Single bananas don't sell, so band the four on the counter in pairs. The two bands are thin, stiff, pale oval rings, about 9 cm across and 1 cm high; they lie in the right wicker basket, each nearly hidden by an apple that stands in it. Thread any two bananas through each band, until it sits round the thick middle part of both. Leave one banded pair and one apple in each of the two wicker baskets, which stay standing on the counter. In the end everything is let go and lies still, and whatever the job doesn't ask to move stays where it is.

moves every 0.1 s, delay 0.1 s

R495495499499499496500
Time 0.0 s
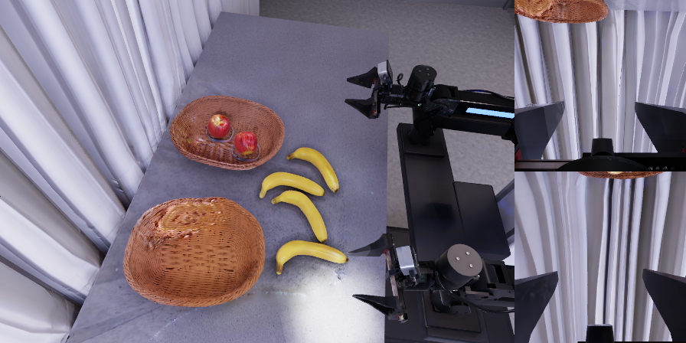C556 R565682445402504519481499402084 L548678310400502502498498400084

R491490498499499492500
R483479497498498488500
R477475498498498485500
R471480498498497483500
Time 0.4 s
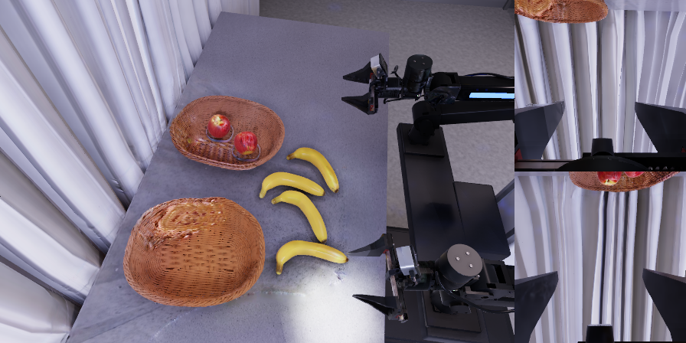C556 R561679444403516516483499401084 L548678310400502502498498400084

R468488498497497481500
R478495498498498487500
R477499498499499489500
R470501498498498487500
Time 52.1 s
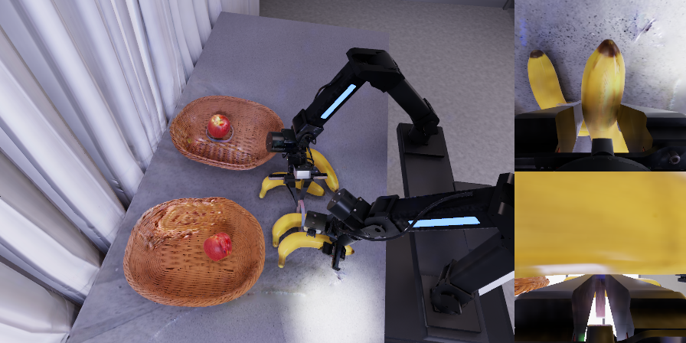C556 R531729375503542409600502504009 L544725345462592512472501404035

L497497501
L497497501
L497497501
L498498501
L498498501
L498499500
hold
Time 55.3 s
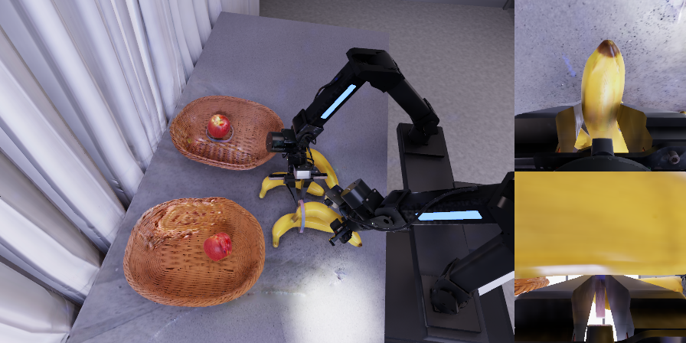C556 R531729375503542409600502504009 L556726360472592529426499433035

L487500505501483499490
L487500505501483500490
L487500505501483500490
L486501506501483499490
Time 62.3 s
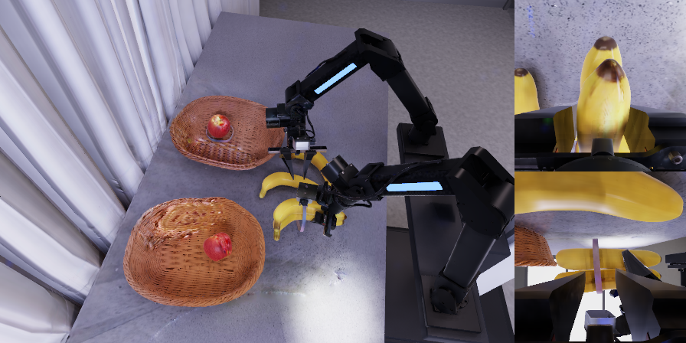C556 R531718391504543410600501505029 L540726366461592509476500403037

hold
hold
hold
hold
R495499505501504500540 L495490497
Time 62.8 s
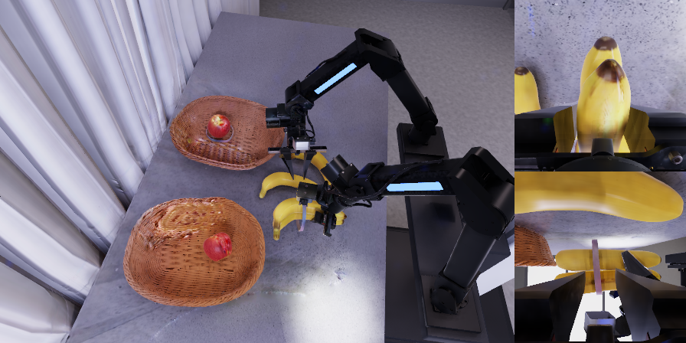C556 R531718391504543410600501505029 L540725366461591509476500403037

R491498509502508500540 L490479495500502500490
R487498513503512500540 L484472492500504500490
R484500516504513499521 L482471491499506499490
R483500516505514498509 L482472489498506499490
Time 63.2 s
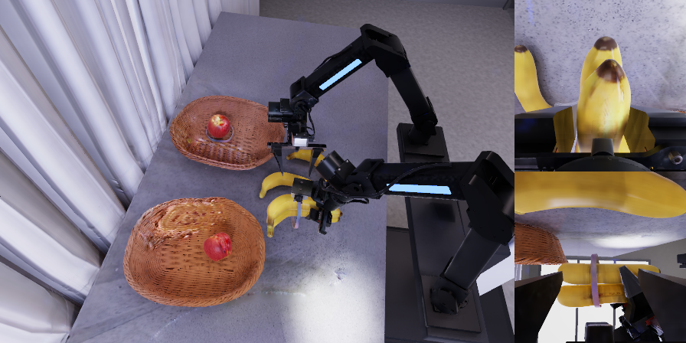C556 R528716394495544410600502495078 L535717365460591512475501403037

R488501511503510499500 L490482493499505499490
R487501512503510499500 L487486492499505499490
R486502515504512498500 L481485490499506499490
R483501518504514498500 L473480487499506500490
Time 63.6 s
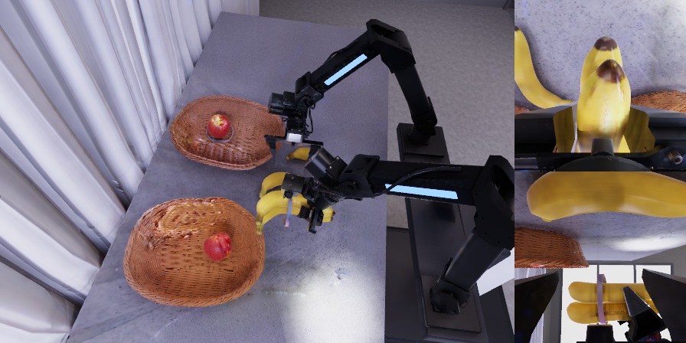C556 R523716398484547413598500482083 L528708361461591513470501404037

R487501512503510499500 L484488492499505499490
R487501512503510498500 L483494491499505498490
R485501515503512498500 L477496489499506498490
R483501518504514498500 L468493485499506499490
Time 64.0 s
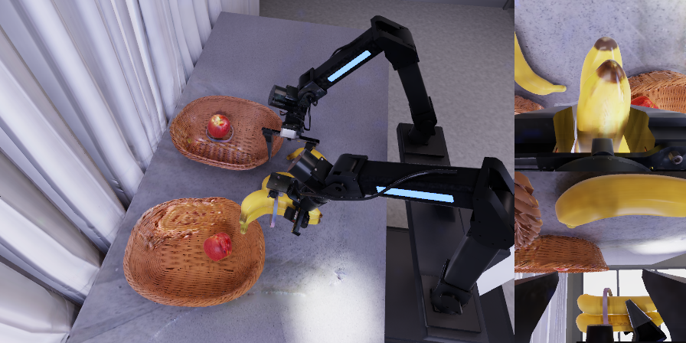C556 R519715402474550418595499470083 L519703357461591515466501406037

R487502514503511498500 L480496492499505499490
R487502513503511498500 L481500492500505499490
R485502515503512498500 L475502490500506498490
R482501518503514498500 L466501485500506499490
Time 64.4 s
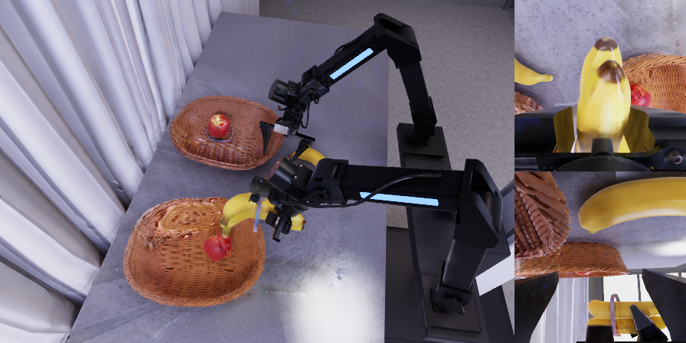C556 R515715407465554423590497457083 L508700352462591516462500408037

R486501514502511499500 L479502491500505499490
R486501514503511499500 L481503493500505499490
R484501516503512498500 L474502492500506499490
R482500519503514498500 L467502487500506499490
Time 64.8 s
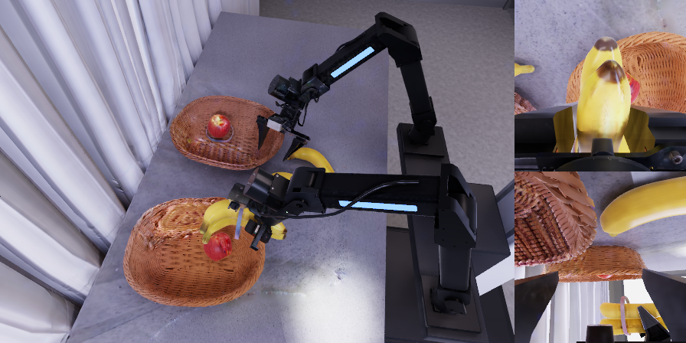C556 R510716411457557430584496446083 L498700347462591517458500409037

R486500515503511499500 L479503491500505499490
R485500515503511499500 L481504493501505498490
R483499516503513499500 L475504492501506498490
R480499519503515499500 L468505487501506499490
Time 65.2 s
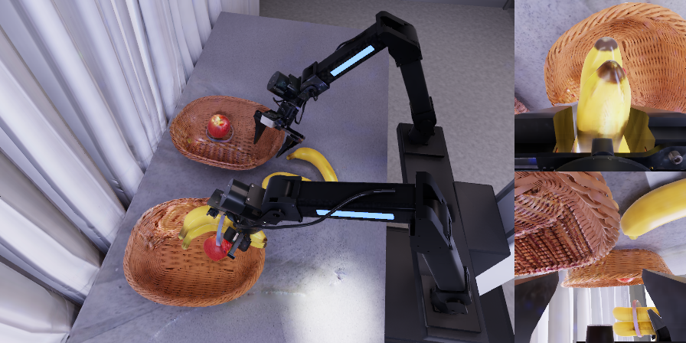C556 R506716416451560437576495435083 L486700343463591518454499411037

R485499515503511499500 L481506491500505498490
R485499516503511500500 L483512494501505498490
R484501518503513499500 L478518494501506498490
R481501520503515498500 L472523490501506498490
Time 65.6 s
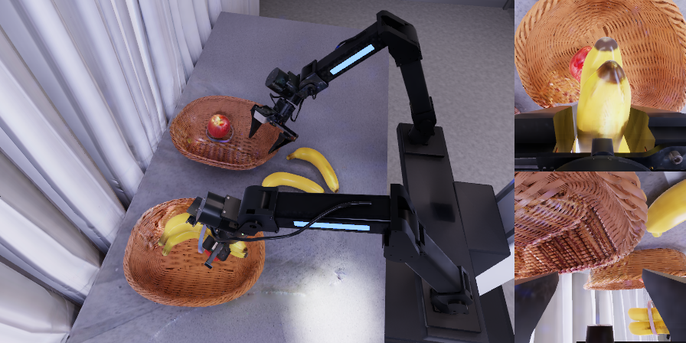C556 R502715421444563446567495426083 L476702338463591519450499413037

R485500515502511499500 L484517493501505498490
R487501515502511499500 L490521497501505498490
R484502518503513499500 L486527499502506499490
R481501521503515498500 L482536496502507499490
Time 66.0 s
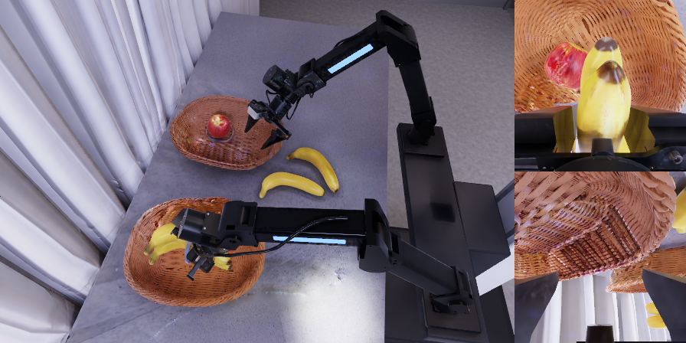C556 R497715425440566455556495417083 L468708334465591520447498415037

R486501516502511499500 L489527497501505498490
R487501516503512499500 L492526499501504499490
R484502519503514498500 L490530501502505500490
R482501521503516498500 L489535500502505500490
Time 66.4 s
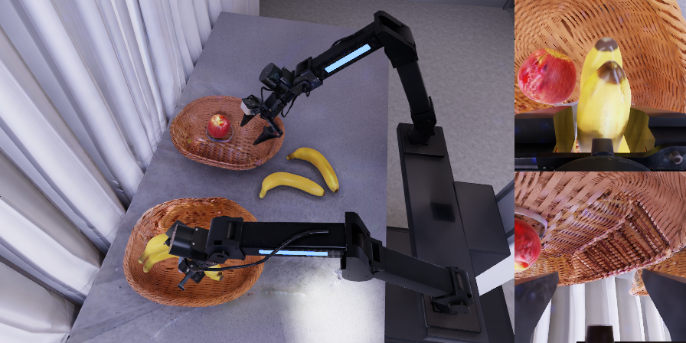C556 R492715431436569466544497410083 L463718332466592522443498418037

R480502523503518497500 L495537499502503498490
R478502526504521496500 L497534503
R476502528503522496500 L498528506502502500490
R478502527503521496500 L500524506
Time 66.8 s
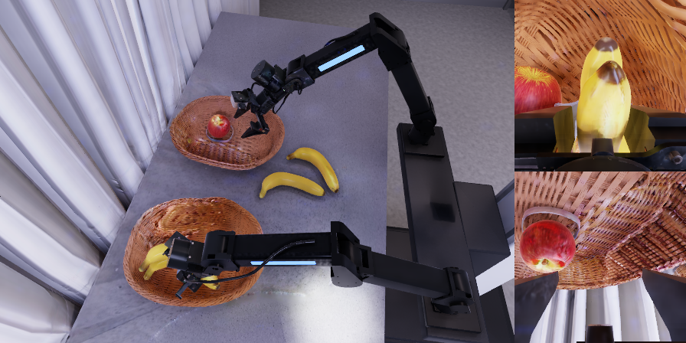C556 R485715438433572482524499403083 L461730330467592522442499419037

R486503520502516497500 L500516505
R489503517501513497500 L500510505
R488502516501512498500 L501508503
R489502516501512498500 L501507503
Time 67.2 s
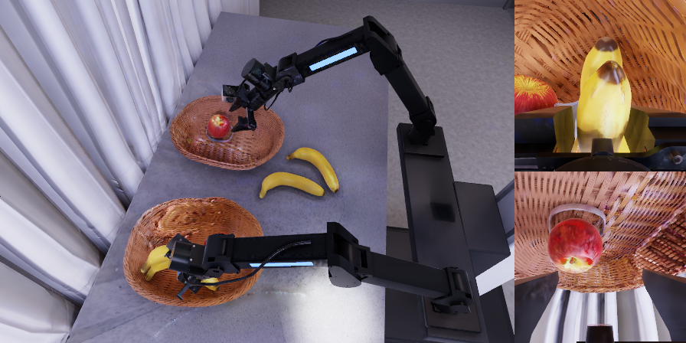C556 R479715444435576494507499400083 L461734331467592523441499419037

R491503514501511498500 L501507503
R492503512501509499500 L502506502
R493503511501508499500 L502503501
R493502510501508499500 L501502501
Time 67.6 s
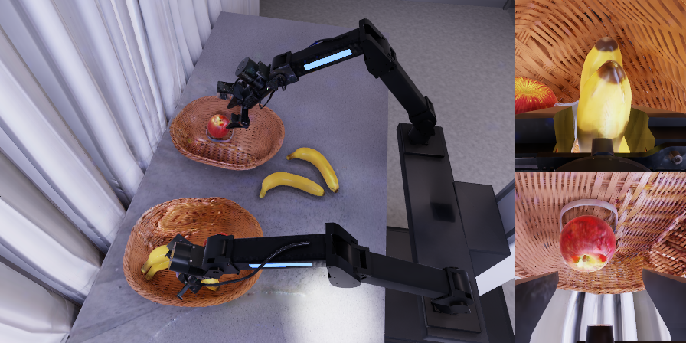C556 R477715448437578501497499400083 L460735331467591524440500420037

R493501511502508500500 L501501500
R493502511502507500500 L502501501
R494502508501505500500 L502501500500500500519
R496503506501504500500 L501501500500500500519
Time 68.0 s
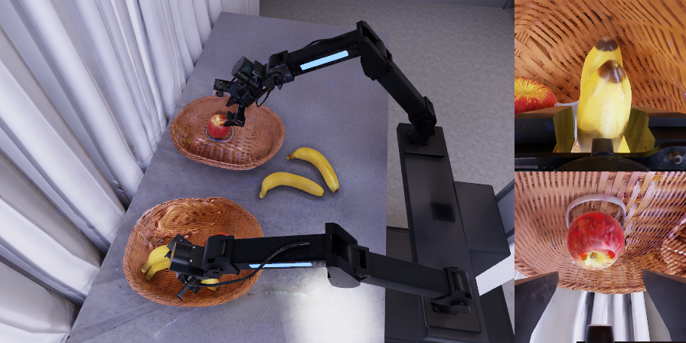C556 R475715450438578505491499400083 L460735331467591524440500420038

R497502506501503501500 L501500500500500500515
R497502505502503501500
R497502505502503501500
R497502505501503501500 L499498501
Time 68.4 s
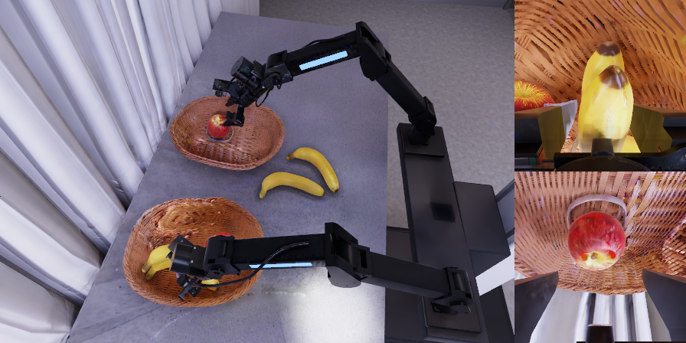C556 R475715450439579506490499400083 L461736331468592524440500420055

R497500504 L499498501
R498499503 L499498500
R498499501
hold
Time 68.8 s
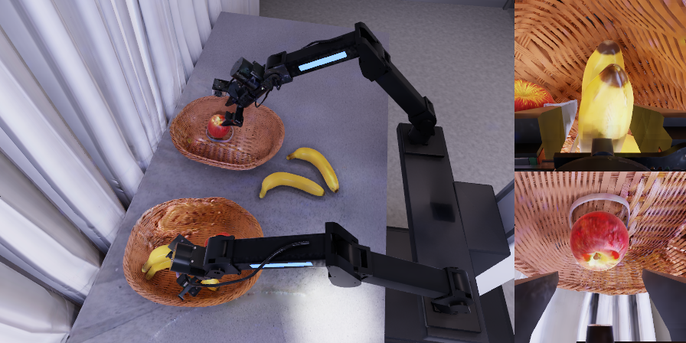C556 R474715451438578507488500401083 L461736331468591524440500420055

hold
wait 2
R496508500
R493515501
R489526501
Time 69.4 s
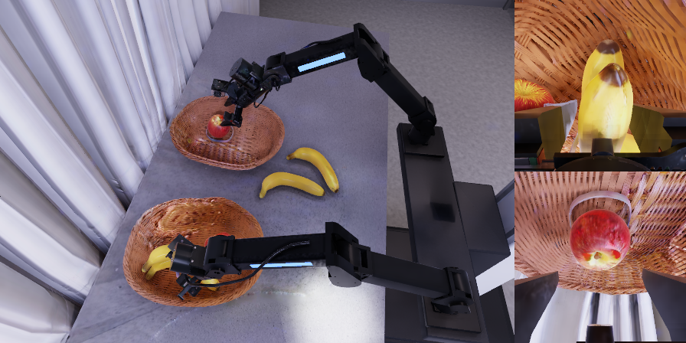C556 R473716451438578507488500401083 L461736331467591524440500420055

R486529501
R491519501
R493514501
R490512501
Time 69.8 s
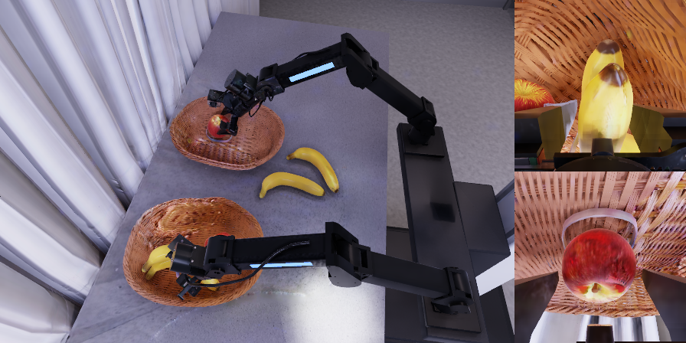C556 R469727451439579507488500401083 L461736331467591524440500420055

R494510500
R500506500
R500500500501499500460
R500499500501499500460
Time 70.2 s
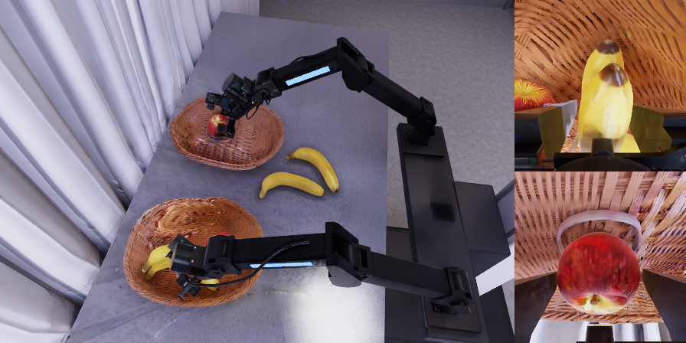C556 R467730451438578507488500401079 L461736331467591524440500420055

R500499500500499500460
R500499500500499500460
R500499499500499500460
R500491500
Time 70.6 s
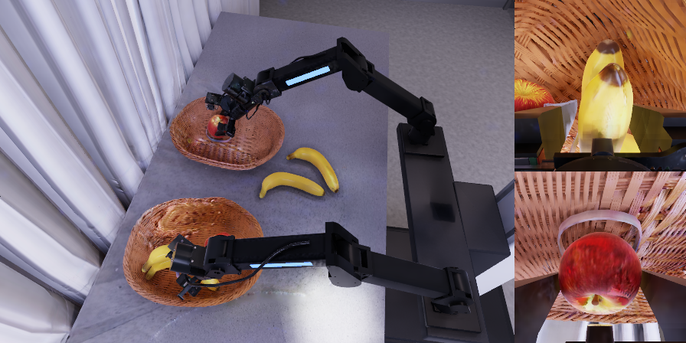C556 R467730451438578507488500401074 L461736331467591524440500420055

R500482500
R500475500
R500471500
R500482500
